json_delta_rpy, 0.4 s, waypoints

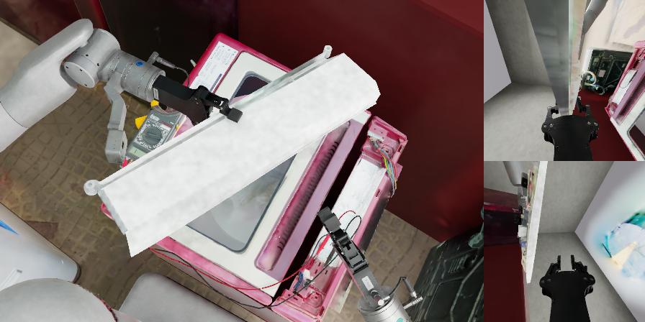R 360 -170 424, 38 80 46, -37 -33 87, 25. L 444 38 357, 4 -100 0, -17 -1 -99, 44. Camera 180 -137 1134, 26 16 -95, 49 -87 -1

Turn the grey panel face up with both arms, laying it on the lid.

{"right": {"position": {"x": -0.6, "y": -33.4, "z": -9.9}, "rotation": {"roll": -2.0, "pitch": 1.2, "yaw": -8.2}, "grip": 0.37}, "left": {"position": {"x": 14.8, "y": -2.3, "z": -45.4}, "rotation": {"roll": 4.4, "pitch": -3.5, "yaw": 3.8}, "grip": 0.00}}
